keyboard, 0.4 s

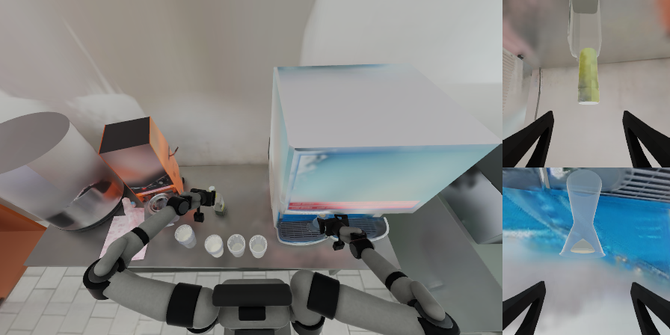R 334 903 424, -15 61 78, -98 0 -19, 84. L -239 845 530, 11 73 67, -99 0 16, 68. Camera 1143, -2 77 64, 100 3 0

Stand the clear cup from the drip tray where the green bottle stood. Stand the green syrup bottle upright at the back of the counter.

R> d4 f18 w14 e8 x1 L> d11 f44 w40 z2
